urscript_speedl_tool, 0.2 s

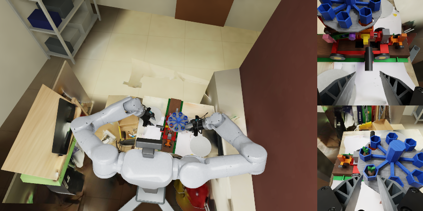R 211 1178 469, -69 72 13, 19 0 98, 22. L -12 1209 517, 55 83 -10, -19 1 -98, 39. Camera 1355, 2 88 48, 100 -2 0

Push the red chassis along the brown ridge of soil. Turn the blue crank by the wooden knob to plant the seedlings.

speedl(in_tool([-0.015, 0.005, -0.019, 0.00, 0.00, 0.00]), a=5) # right
rq_move(189) # right
speedl(in_tool([0.005, 0.002, 0.057, -0.02, -0.07, 0.01]), a=5) # left
rq_move(132) # left
